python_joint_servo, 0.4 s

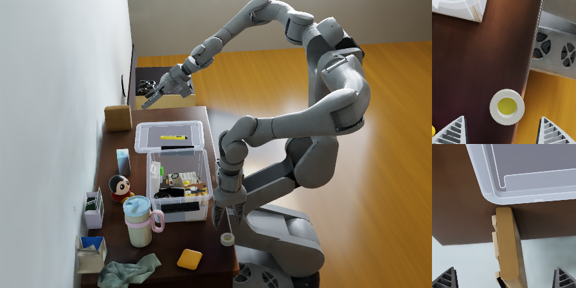R joints 16 -81 -124 -113 -72 8 39, 661 -390 147, 76 -11 -65, 15 99 1, 88. L joints -65 77 170 -120 -29 38 -52, 390 367 95, 2 -9 -100, -98 -21 0, 69. Camera 553 1570 1242, -9 -82 -56, -99 10 0
right.servo_j([0.274, -1.411, -2.161, -1.981, -1.258, 0.142, 0.674])
right.gripper.move(0.088)
left.servo_j([-1.130, 1.341, 2.975, -2.086, -0.504, 0.661, -0.913])
left.gripper.move(0.069)

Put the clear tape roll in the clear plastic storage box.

right.gripper.move(0.090)
left.servo_j([-1.072, 1.370, 2.938, -2.080, -0.471, 0.655, -0.911])
